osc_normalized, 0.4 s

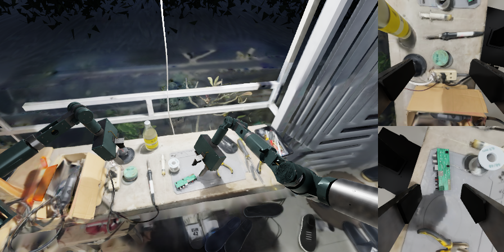R 574 -44 86, -23 40 -89, 88 48 -1, 59. L 587 307 188, 6 -25 -97, -98 -22 0, 80. Base. Camera 107 1 847, 71 0 -71, 0 -100 0

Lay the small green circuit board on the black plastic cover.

[-0.006, 0.025, 0.023, 0.009, -0.014, 0.029, -0.49, 0.000, 0.000, 0.000, 0.000, 0.000, 0.000, -0.98, 0.000, 0.000, 0.000]
